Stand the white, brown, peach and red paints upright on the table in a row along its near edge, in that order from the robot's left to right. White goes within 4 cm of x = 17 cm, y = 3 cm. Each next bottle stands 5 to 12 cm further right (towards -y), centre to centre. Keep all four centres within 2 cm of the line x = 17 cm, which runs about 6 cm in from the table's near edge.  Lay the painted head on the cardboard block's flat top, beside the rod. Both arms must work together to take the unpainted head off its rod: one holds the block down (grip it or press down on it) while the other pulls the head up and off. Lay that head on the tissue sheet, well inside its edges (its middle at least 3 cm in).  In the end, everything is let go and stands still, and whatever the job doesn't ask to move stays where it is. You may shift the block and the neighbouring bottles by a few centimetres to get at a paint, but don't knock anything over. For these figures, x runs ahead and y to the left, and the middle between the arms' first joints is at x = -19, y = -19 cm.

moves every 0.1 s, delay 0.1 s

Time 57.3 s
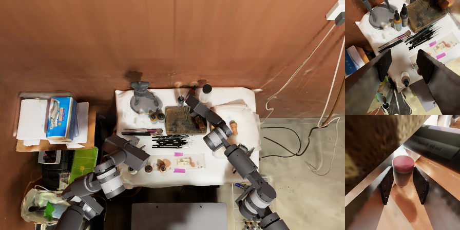C573 R522827370460565565431432526031e581763259 L467791307522590538586500449043e412774260

hold
hold
R500497499
R501495499
R502495499
R501494498
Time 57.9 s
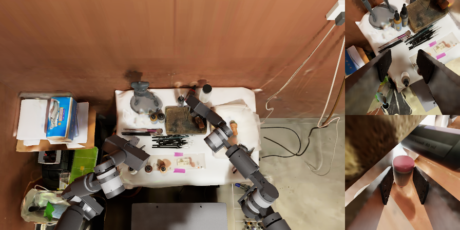C573 R522825370460565565432432525031e584765260 L467791307522590538586500449043e412774260

R501494498
R501494498
R501497499
Re503496503
Re502496502
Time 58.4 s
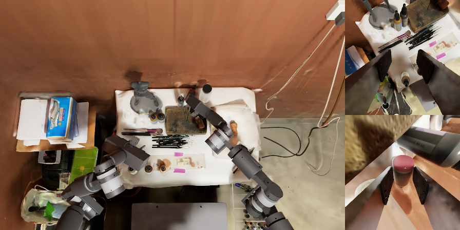C573 R523824368460565564431432526031e588766260 L467791307522590538586500449043e412774260

hold
hold
hold
hold
hold
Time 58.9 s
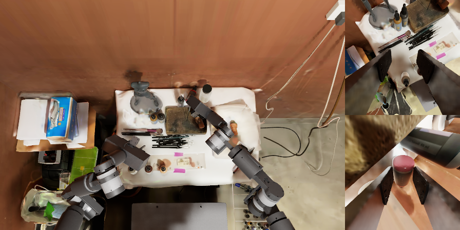C573 R523824368460565565431432526031e589766261 L467791307522590538586500449043e412774260

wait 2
R502494497497500502500
R505488494495501505500
R505482491495493504500
R504480488496484502500
R505477486495481503500
R504474484495480502500
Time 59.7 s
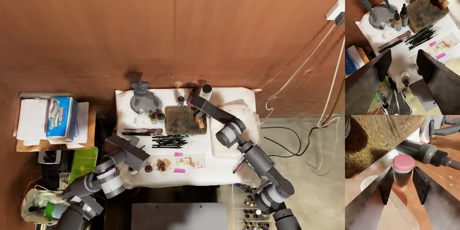C573 R524814362445568549430431517031e599764264 L467791307522590538586500449043e412774260

R504475476498479500500
R504477469501478498500
R508488461508484493500
R509498453515489489500
R509504447519490487500
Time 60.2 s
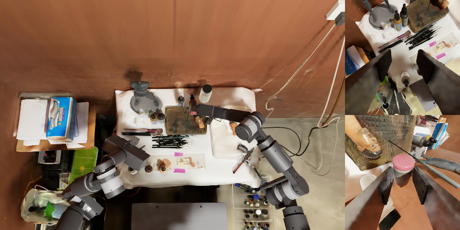C573 R526804347437569535424436490030e611763264 L467791307522590538586500449043e412774260

R512506449519491488500e532538469
R511506451518488488500e524533470
R508507451517486488500
R509508461514481489500
R508507470510476491500
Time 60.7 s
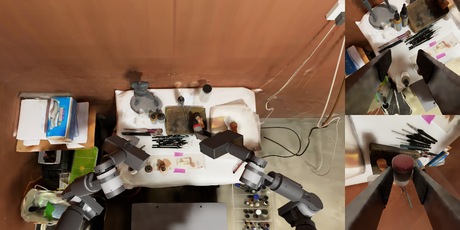C573 R532809318442569543421467448030e629777251 L467791307522590538586500449043e412774260

R509506477508475492500
R507506479506474491500
R507505482505473491500
R507504484504473492500e501490507
R507504485504473492500e494493509
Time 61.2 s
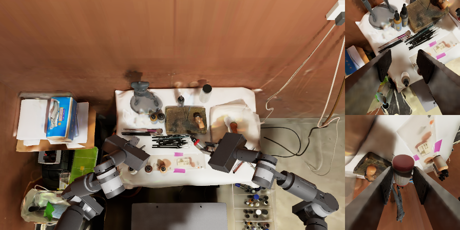C573 R536811308437574523451485414030e637772252 L467791307522590538586500449043e412774260

R504504484503473493500
R505504485503473492500
R505504486504473492500
R505504486504473492500e479495512
R506504486503472492500e474497512
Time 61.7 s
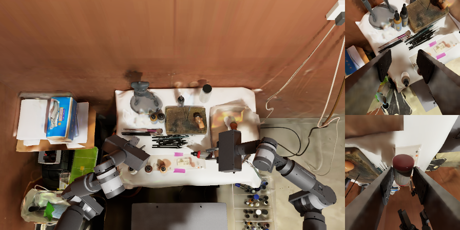C573 R540814298445583494506497400030e631765259 L467791307522590538586500449043e412774260

R505505485503473492500
R506506486503474492500
R504511489503479494500
R503516492502485495500e480509500
R502517496501492497500e484516495
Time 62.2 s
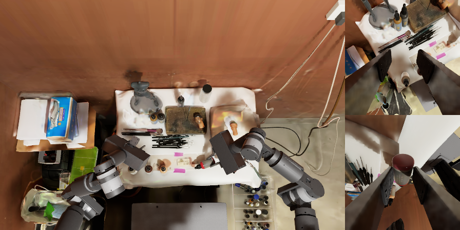C573 R543819293462590479547499412030e621763263 L467791307522590538586500449043e412774260

R500517499
R500513499
R500508499
R500504500500500500522
R500501500500500500522e496506498
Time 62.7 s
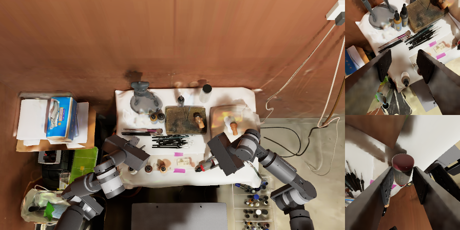C573 R543824292463590478549499413045e617768262 L467791307522590538586500449043e412774260

R500500500500500500506e496505498
hold
hold
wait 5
R500501500502500497500
R499501499503500493500
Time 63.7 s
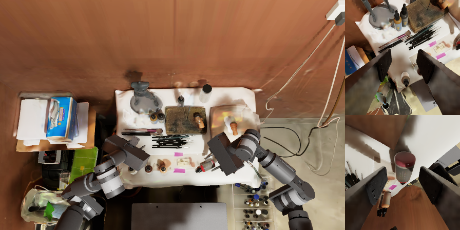C573 R543825292464591479548499413051e616769261 L467791307522590538586500449043e412774260

R497501498506501488500
R497502499509501483500e474499503
R496503498511500479500e462499502
R494502497512500477500
R494502497512501477500
